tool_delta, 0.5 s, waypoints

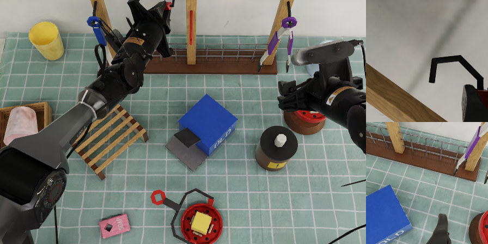R 207 608 355, -18 71 68, 96 -1 26, 64. L -58 648 565, 30 22 93, -46 -82 34, 11. Camera 862, -2 91 41, 100 2 0

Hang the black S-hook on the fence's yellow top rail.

R500500500500500500501 L506494501501501499489
